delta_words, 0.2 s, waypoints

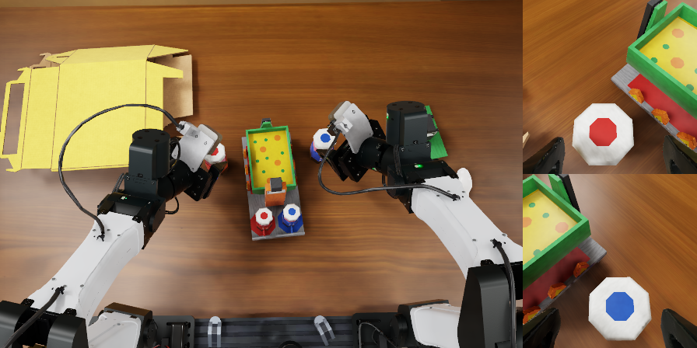R 136 802 328, -57 66 50, 65 -1 76, 64. L -103 804 298, 46 65 60, 79 0 -61, 64. Camera 917, 0 95 31, 100 0 0

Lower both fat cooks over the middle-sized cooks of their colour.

R left 4 up 1 near 1 ccw 2 tipleft 1 open 1 L right 0 tipaway 0 open 1
